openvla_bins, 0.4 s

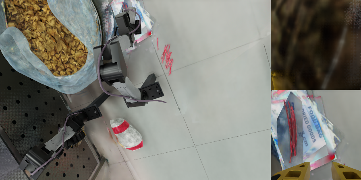R -6 -367 1057, 20 -61 77, 97 1 -24, 24. L -373 313 1261, 34 0 94, 77 -57 -28, 86. Camera 1303, -23 32 -92

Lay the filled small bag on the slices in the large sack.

128 128 128 128 128 128 65 86 114 91 121 102 179 125
